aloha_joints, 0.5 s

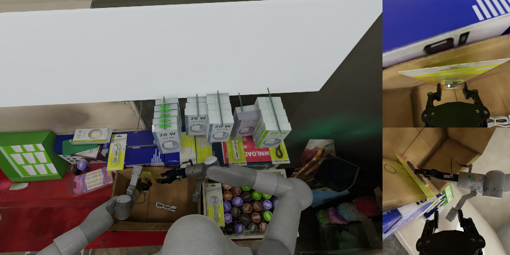R joints 72 34 -78 -107 -62 -36 7, 347 151 279, 0 90 -44, -74 30 60, 41. L joints 69 94 -36 -131 -95 17 32, 379 272 112, 63 -15 -76, -24 -97 -1, 45. Camera 71 11 1237, 49 -1 -87, -5 -100 -2
[1.198, 1.646, -0.635, -2.280, -1.660, 0.301, 0.560, 0.64, 1.258, 0.593, -1.365, -1.860, -1.090, -0.622, 0.122, 0.58]

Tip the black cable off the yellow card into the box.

[1.204, 1.567, -0.617, -2.263, -1.503, 0.311, 0.429, 0.54, 1.284, 0.495, -1.409, -1.817, -1.301, -0.577, 0.108, 0.56]
